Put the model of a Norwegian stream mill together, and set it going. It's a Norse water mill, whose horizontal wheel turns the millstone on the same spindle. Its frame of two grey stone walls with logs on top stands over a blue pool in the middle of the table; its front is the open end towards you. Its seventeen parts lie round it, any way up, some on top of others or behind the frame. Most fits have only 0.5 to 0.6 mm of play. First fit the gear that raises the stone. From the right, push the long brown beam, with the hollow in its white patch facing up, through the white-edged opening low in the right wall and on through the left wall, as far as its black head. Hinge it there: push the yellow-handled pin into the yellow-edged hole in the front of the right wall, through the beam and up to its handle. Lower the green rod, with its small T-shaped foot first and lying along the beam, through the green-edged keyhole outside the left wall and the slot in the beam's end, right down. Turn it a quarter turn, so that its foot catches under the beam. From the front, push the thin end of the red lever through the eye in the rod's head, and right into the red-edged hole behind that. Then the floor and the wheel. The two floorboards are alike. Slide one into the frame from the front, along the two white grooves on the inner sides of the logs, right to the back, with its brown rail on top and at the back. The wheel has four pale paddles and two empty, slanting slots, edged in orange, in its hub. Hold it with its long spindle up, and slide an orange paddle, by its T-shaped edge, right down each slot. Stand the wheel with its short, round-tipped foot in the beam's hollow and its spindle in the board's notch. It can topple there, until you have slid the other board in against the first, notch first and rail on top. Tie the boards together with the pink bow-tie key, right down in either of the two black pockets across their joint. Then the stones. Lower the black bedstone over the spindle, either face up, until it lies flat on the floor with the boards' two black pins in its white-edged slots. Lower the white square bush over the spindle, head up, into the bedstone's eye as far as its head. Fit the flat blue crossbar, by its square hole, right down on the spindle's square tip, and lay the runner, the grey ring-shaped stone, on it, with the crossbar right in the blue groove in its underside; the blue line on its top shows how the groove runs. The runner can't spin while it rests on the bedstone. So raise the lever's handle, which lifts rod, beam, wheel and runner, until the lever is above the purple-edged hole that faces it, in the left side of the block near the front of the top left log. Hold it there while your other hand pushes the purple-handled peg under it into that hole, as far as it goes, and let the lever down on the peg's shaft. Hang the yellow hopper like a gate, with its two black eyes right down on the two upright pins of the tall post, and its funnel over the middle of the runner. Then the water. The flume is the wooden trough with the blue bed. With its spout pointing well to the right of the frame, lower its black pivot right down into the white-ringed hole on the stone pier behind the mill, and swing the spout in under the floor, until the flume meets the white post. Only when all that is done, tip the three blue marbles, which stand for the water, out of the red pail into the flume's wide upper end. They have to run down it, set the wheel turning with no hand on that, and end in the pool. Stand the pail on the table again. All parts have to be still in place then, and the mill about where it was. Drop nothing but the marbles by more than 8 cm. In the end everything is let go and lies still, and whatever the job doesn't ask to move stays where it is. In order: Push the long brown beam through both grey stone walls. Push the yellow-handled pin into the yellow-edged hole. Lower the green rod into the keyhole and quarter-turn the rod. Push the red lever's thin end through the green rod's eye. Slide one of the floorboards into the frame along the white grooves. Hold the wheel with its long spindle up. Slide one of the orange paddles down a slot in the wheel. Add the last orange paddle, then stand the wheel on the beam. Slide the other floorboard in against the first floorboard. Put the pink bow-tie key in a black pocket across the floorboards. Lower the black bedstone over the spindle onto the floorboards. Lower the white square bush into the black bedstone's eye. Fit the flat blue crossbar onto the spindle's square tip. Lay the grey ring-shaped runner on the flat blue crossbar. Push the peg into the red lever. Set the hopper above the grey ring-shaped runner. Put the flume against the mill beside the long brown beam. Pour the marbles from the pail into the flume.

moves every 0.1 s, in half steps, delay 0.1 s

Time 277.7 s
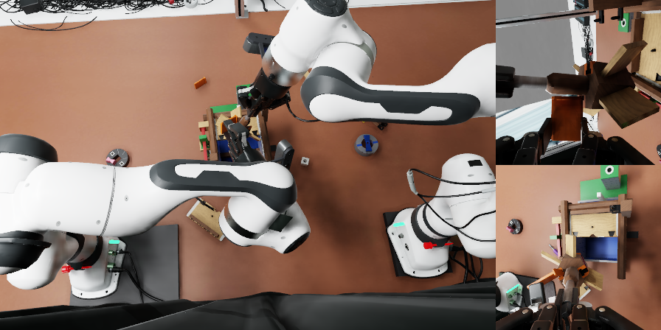C569 R499686354466594496593534513013e633622311 L483696351456527586494594467037e405629283

L501506498
L501506498
L501506498
L501504498
hold
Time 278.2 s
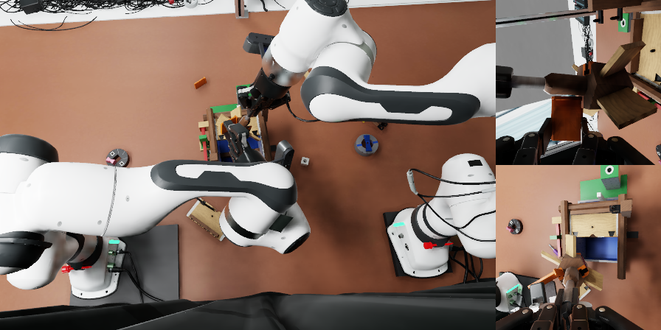C569 R499686354466594496593534513013e633622311 L483697351456527586494594467037e405629283

hold
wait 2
L501502498
L500506497
L499514494
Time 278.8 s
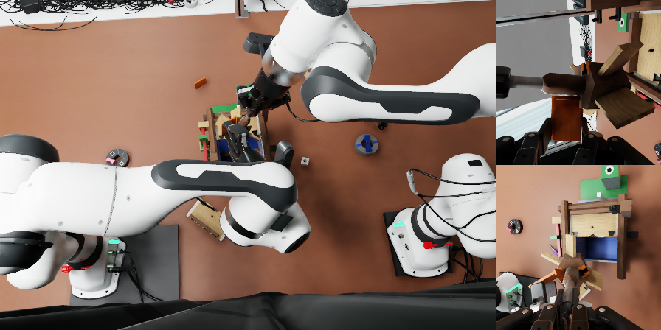C569 R499686354466594496593534513013e633622311 L483697350456528585494594466037e406629283

L500518493502500501490
L500524490
L498528489
L497522490
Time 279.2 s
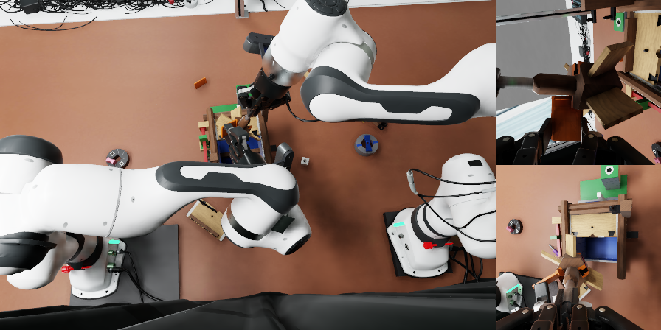C569 R499686354466594496593534513013e633622311 L483700350455528585494594466037e407630283

L497520490
L496518492
L496514492
L496516492
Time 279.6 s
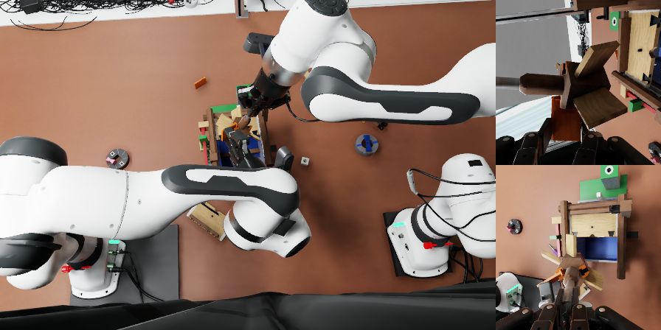C569 R499686354466594496593534513013e633622311 L483703349455528585494594466037e408631283

L496516492
L496518492
L496518492
L496514495
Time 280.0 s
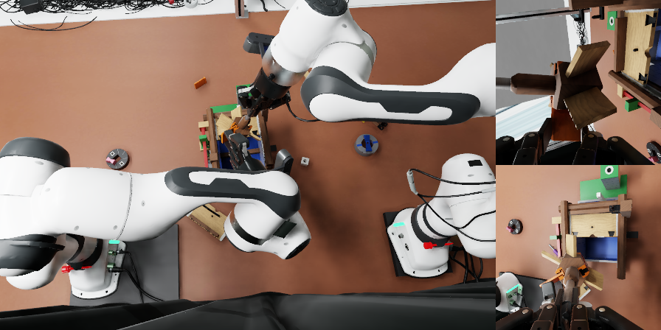C569 R499686354466594496593534513013e633622311 L483705348454527585494594466037e409631282

L496508495
L497504498
L497502498
L497502498
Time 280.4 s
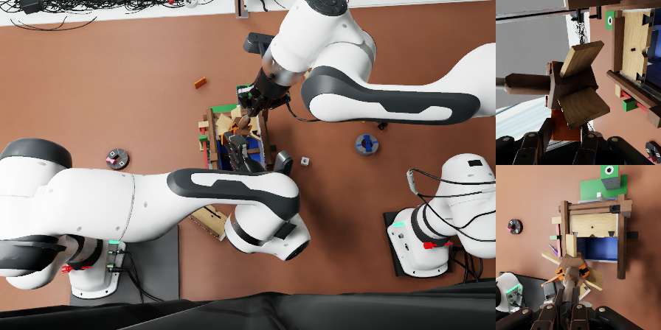C569 R499686354466594496593534513013e633622311 L483706347454527585494594467037e410631282

L497502498
hold
hold
hold
hold
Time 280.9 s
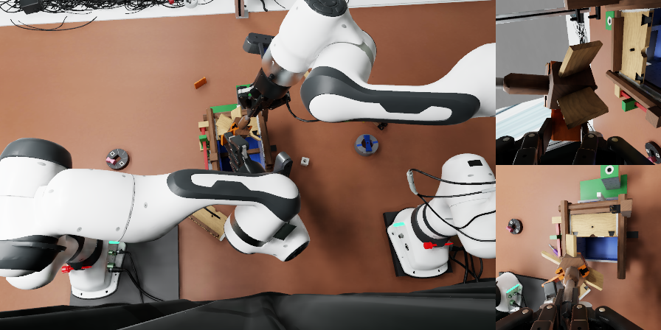C569 R499686354466594496593534513013e633622311 L483706347455527585494594467037e410631282

hold
hold
hold
hold
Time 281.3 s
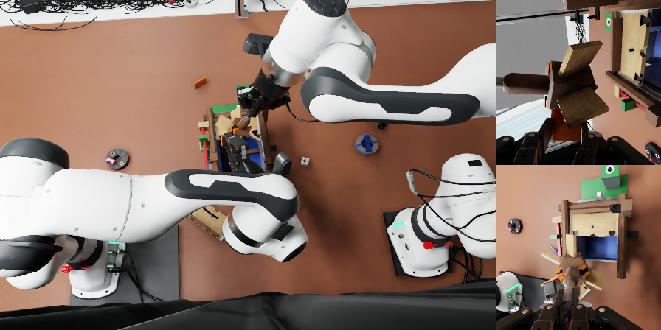C569 R499686354466594496593534513013e633622311 L483706347456528585494594466037e409631282

hold
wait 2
L500500503
L502500504
L503500502500500503514
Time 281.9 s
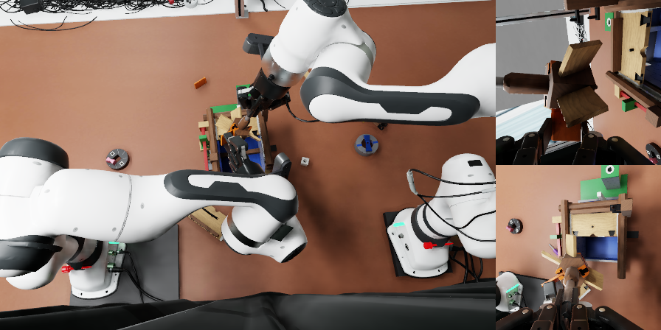C569 R499686354466594496593534513013e633622311 L483706347456527585494594467037e409631282

L502500501500500503509
L502502501500500503509
hold
R501502496 L504498501
